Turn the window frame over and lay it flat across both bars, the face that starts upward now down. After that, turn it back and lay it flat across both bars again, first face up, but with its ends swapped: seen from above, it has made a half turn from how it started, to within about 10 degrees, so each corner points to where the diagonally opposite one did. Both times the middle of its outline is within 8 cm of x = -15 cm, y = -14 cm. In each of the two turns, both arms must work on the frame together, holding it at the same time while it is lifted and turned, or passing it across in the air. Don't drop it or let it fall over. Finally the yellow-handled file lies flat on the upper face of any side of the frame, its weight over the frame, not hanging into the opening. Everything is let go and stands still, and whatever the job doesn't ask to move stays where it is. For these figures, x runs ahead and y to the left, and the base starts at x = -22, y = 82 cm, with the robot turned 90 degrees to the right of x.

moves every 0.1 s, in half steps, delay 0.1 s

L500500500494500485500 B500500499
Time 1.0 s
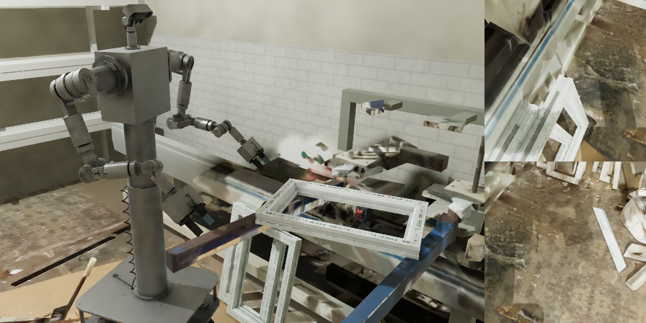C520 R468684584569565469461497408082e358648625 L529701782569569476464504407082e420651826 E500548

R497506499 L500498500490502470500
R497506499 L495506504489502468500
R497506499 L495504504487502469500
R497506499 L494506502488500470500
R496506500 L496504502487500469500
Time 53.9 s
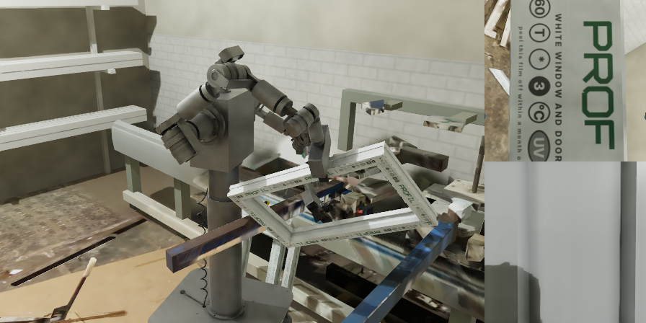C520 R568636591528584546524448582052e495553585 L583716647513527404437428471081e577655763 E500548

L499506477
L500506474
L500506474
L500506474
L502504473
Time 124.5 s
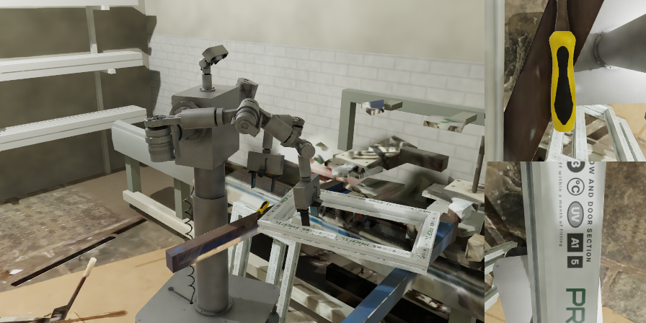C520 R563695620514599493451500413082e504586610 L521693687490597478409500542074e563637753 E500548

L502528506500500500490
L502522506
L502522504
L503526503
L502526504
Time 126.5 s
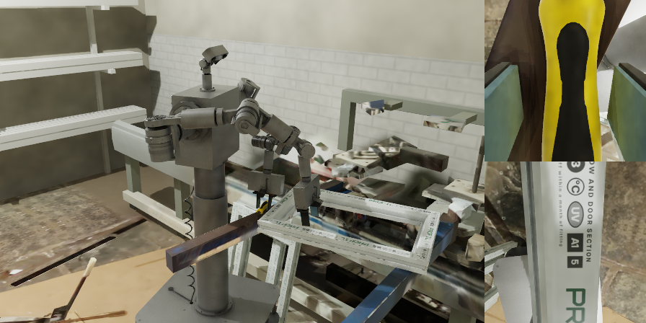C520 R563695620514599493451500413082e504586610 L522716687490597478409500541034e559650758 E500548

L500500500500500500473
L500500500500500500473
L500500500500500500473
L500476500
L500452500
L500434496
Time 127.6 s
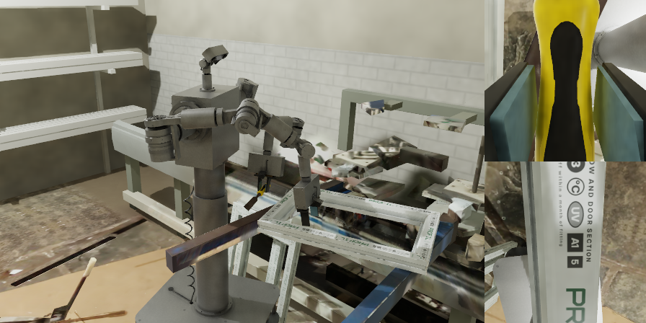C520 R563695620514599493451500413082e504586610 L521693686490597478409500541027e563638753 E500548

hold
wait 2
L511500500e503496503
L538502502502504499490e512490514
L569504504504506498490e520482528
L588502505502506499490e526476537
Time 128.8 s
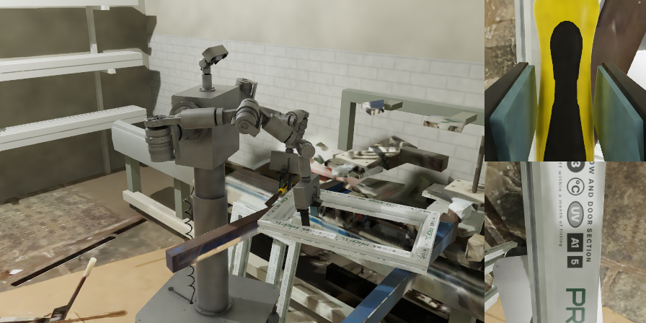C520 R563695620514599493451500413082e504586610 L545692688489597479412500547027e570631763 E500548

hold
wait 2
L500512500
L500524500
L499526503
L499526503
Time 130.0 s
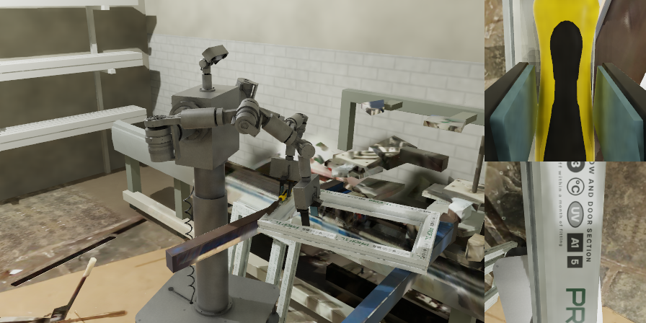C520 R563695620514599493451500413082e504586610 L545701688489597479412500548027e569635764 E500548

L500512500
L500506500500502500523
L501502502500500500523
L501500502500500500516
hold
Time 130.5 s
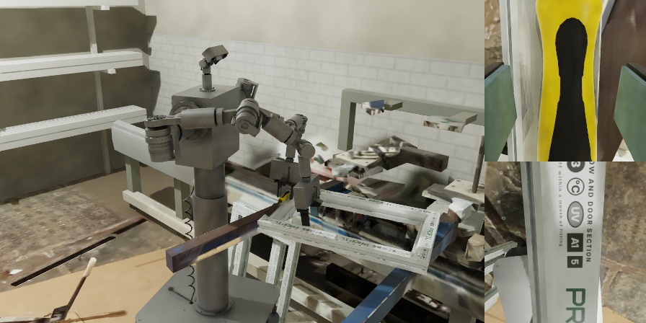C520 R563695620514599493451500413082e504586610 L545703688489597479412501548049e568636764 E500548

hold
hold
L504472505500500500532
L507442512500500500532
L510422515500500500517
L511414517
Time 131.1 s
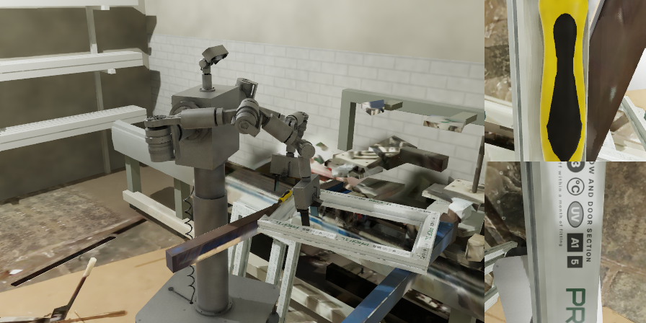C520 R563695620514599493451500413082e504586610 L546695690489597480412500548081e570633765 E500548

L507450508
L504488498
hold
hold
hold
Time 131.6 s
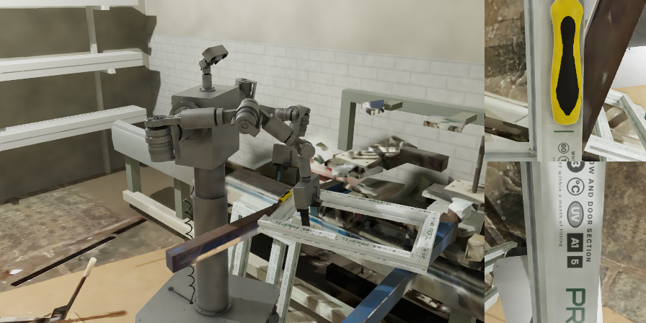C520 R563695620514599493451500413082e504586610 L547686691489597479412501548081e572627766 E500548

hold
hold
hold
hold
hold
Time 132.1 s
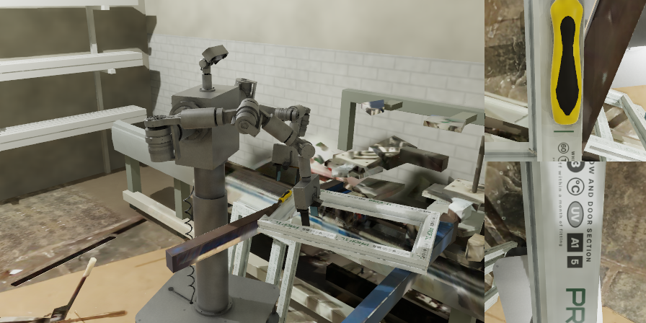C520 R563695620514599493451500413082e504586610 L547686691489597479412500548081e572627766 E500548

hold
hold
hold
hold
hold
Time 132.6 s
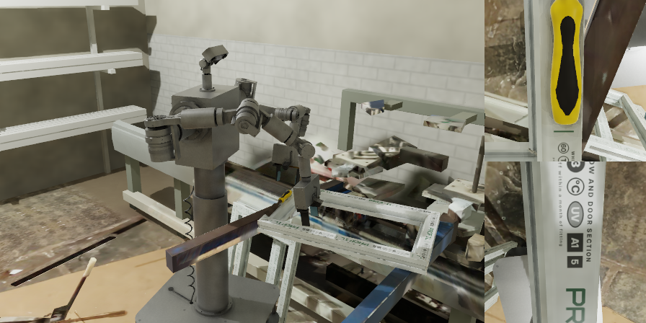C520 R563695620514599493451500413082e504586610 L547686691489597479412500548081e572627766 E500548

done
